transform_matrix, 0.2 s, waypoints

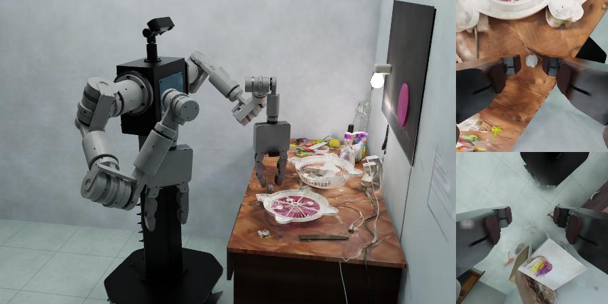R 269 -444 93, -10 2 -99, 68 73 -5, 101. L 490 120 38, 0 0 -100, -85 -53 0, 61. Camera 947 -1678 862, -32 88 -34, 94 34 0
right matrix: -0.726 0.681 -0.098 0.269 0.682 0.731 0.025 -0.444 0.089 -0.049 -0.995 0.093; gripper: 0.101
left matrix: 0.528 -0.849 0.002 0.490 -0.849 -0.528 0.005 0.120 -0.003 -0.004 -1.000 0.038; gripper: 0.061

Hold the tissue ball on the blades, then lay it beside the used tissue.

right matrix: -0.726 0.681 -0.098 0.269 0.682 0.731 0.026 -0.444 0.089 -0.048 -0.995 0.093
left matrix: 0.528 -0.850 0.004 0.491 -0.850 -0.528 0.004 0.119 -0.001 -0.006 -1.000 0.032; gripper: 0.060
